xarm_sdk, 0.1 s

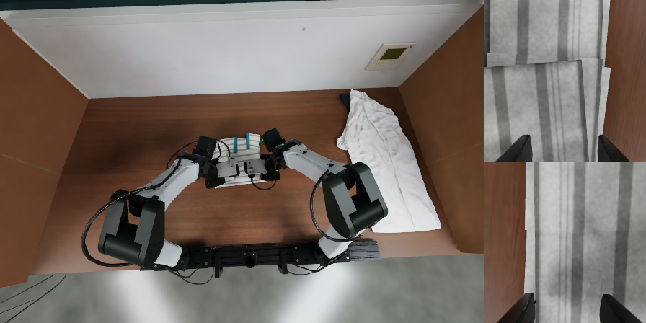R 303 -58 39, -2 33 -94, 99 10 2, 37. L 291 103 52, 7 -34 -94, -99 -17 -1, 38. Camera 62 26 804, 37 -1 -93, -4 -100 -1
right.set_servo_cartesian([302.6, -57.6, 39.3, 179.0, -19.5, 96.2])
right.set_gripper_position(334)
left.set_servo_cartesian([290.9, 102.5, 52.5, -179.1, -20.1, -80.6])
left.set_gripper_position(342)

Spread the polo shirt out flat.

right.set_servo_cartesian([292.6, -60.1, 28.2, 180.8, -19.1, 94.2])
right.set_gripper_position(335)
left.set_servo_cartesian([282.1, 104.1, 40.0, -180.6, -19.4, -79.4])
left.set_gripper_position(338)
